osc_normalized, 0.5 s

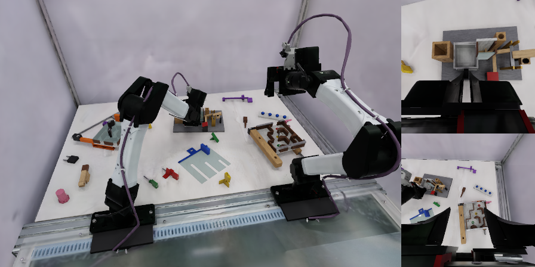R 287 -293 269, 90 4 -44, 4 -100 0, 88. L 438 23 50, 83 -9 -55, -16 -98 -8, 12. Camera -472 137 727, 76 -14 -63, -17 -98 0

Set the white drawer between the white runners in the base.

[0.000, 0.000, 0.000, 0.000, 0.000, 0.000, -0.98, -0.003, 0.007, -0.025, -0.001, -0.008, -0.004, 1.00]
